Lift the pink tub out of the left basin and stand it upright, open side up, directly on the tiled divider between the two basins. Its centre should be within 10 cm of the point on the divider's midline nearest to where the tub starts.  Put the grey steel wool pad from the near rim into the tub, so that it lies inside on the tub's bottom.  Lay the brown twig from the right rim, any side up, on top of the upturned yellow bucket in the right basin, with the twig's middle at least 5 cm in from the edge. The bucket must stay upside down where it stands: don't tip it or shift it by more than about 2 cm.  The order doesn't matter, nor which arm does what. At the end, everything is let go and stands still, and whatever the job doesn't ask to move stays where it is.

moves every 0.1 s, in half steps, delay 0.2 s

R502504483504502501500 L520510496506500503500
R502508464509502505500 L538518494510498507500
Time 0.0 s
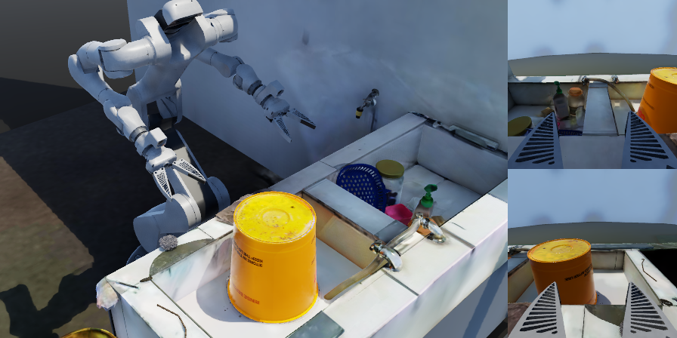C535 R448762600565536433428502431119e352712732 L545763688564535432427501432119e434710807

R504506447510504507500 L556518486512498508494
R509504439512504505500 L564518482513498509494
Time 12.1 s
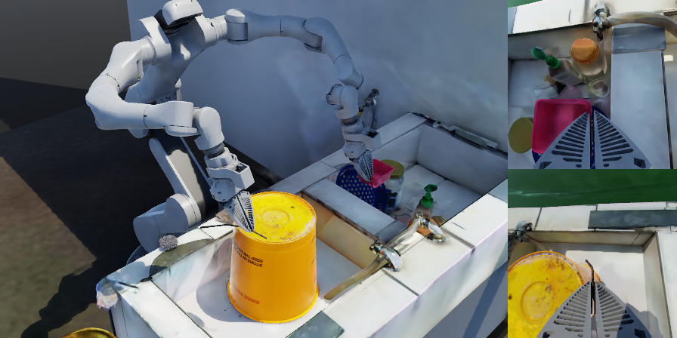C535 R498756547536592483433513427004e400691591 L599785649535594496431523431003e555669722

R550500552497482500496 L456490453497494500497
R548504557499482501496e524480500 L451496456497494500497
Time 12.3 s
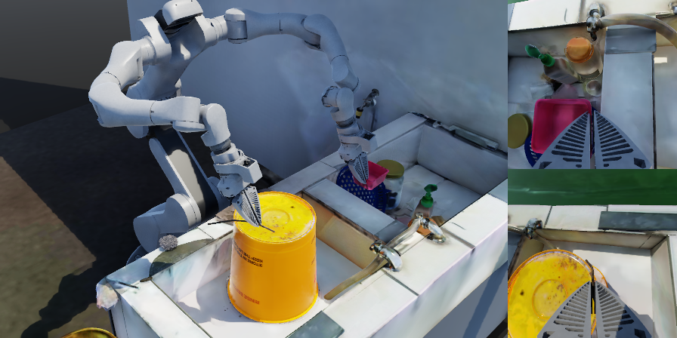C535 R503754552538591485438513423004e402690591 L595785645534594497433522429003e553666718

R548506557500482500496e524476500 L451500456499494499497e472472451
R554494548497484497496 L452504457499494501497e470478449
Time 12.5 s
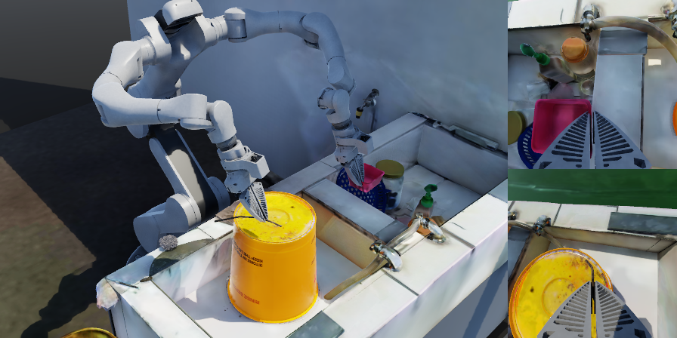C535 R507755558538592488442513419004e404689591 L590785641534594497435521427003e551663713

R554498548497484497496 L452506454499494501497
R531506531497490500496 L474504472
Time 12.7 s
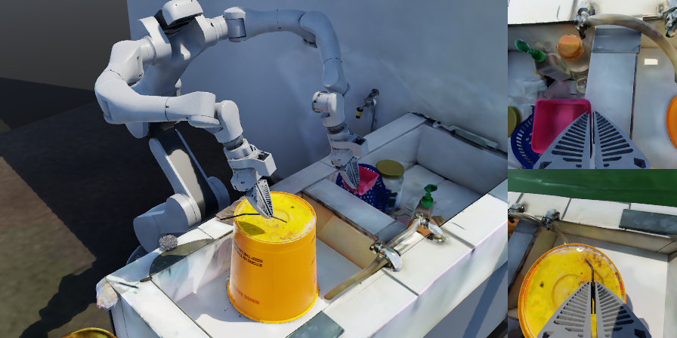C535 R512756563539592490447513416004e407688591 L585786638533594498437521425003e548661709

R524512527499490501496e516486501 L476514481500496500497
R526518528499488501496e517486502 L474520484e477492469
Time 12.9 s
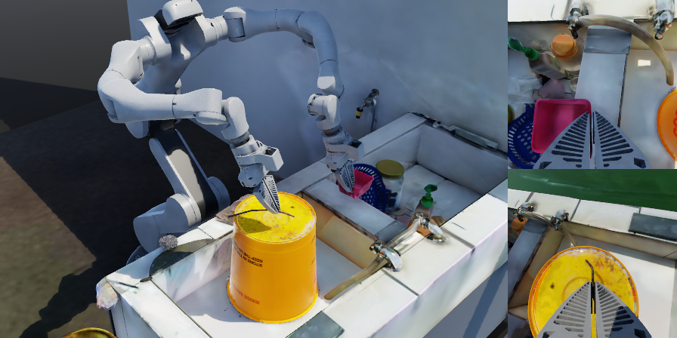C535 R516756568540591491451513414004e409687591 L582786634533594498439520424003e546660705

R531506525499488499496 L472522483500498500497e475490465
R521502513499494499496 L485504481
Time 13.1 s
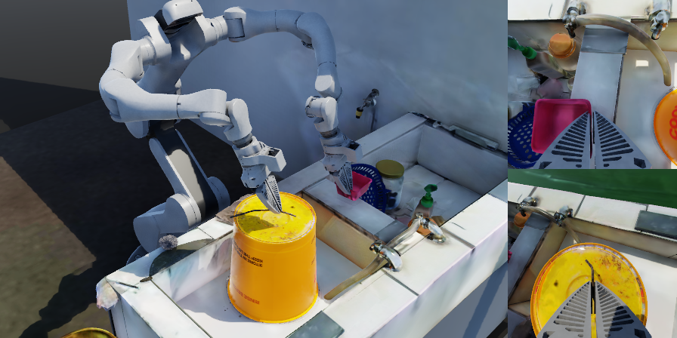C535 R519759572539592493456513411004e411686591 L579789633532595499440520422003e544660702

R510514509 L489506485
R509518508 L491516492
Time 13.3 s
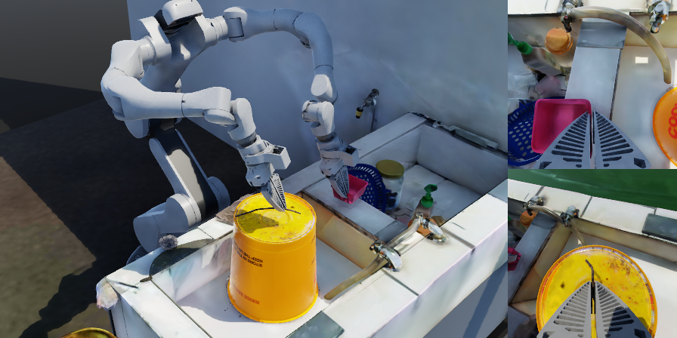C535 R521758573540591494458513410004e412686592 L577790631533594499440520422003e543660699

R507522507 L490518493
R506520505 L490516496e488496484
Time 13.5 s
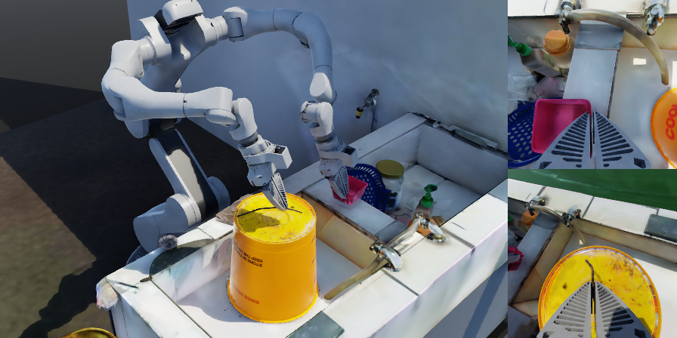C535 R522759574541591494458513410004e413686592 L577790630533594498440520422003e542660699

R504516504e499494499 L493512496e485494484
R503514503e499490499 L494504489
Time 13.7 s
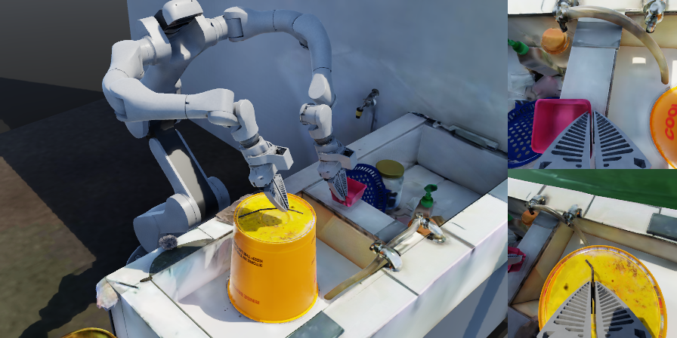C535 R523761575541591494458513410004e413687592 L576792630533594499440520422003e541661697

R510502501 L494504492
R510502501 L494510497
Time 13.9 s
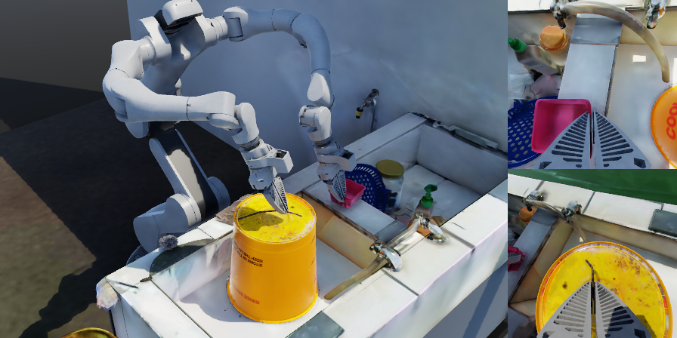C535 R523764576539592495458513410004e413687592 L575793630533594499440520422003e540660696

R506508503 L494512497
R504508501500498500524 L494508497499500501525
